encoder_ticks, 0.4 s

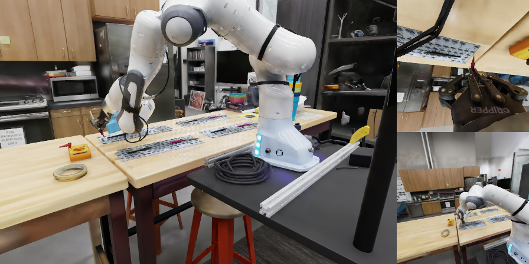R joints 67 58 -37 -111 12 200 33, 656 361 63, 74 10 -66, -15 99 -3, 10. Camera -413 720 358, 71 -64 -29, -67 -74 -1
2810,2702,1630,790,2184,4326,2427,10

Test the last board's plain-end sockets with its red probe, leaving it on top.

2683,2547,1689,805,2159,3961,2488,0
